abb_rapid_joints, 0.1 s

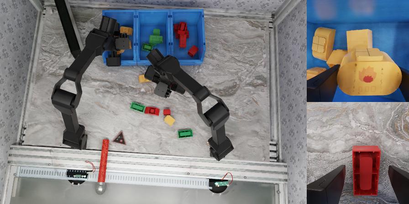R joints 41 114 84 -60 0 -118, 281 -62 41, 1 0 -100, 36 93 0, 48. L joints -16 113 84 -38 6 70, 439 163 71, 35 -21 -91, -94 -8 -34, 59. Camera -53 -26 1223, 20 1 -98, 6 -100 0
T_ROB_R: MoveAbsJ [41.1,114.5,84.3,-59.5,0.0,-117.9], vmax, fine, tool0;
T_ROB_R: g_MoveTo 48.2;
T_ROB_L: MoveAbsJ [-16.1,112.9,84.1,-37.7,6.2,70.4], vmax, fine, tool0;
T_ROB_L: g_MoveTo 59.0;

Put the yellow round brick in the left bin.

T_ROB_R: MoveAbsJ [41.0,115.7,82.0,-56.0,-0.2,-118.0], vmax, fine, tool0;
T_ROB_R: g_MoveTo 45.9;
T_ROB_L: MoveAbsJ [-15.9,114.7,84.2,-36.0,6.2,70.2], vmax, fine, tool0;
T_ROB_L: g_MoveTo 24.0;
